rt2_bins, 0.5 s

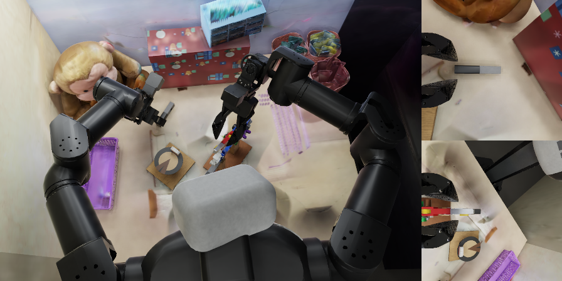R 379 -43 275, -48 41 -77, 65 76 0, 35. L 570 182 57, 22 -16 -96, -58 -81 0, 33. Camera 6 15 1266, 35 -2 -93, -10 -99 -2

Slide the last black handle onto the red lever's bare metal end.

0 128 128 128 128 128 128 160 133 125 109 133 128 129 162
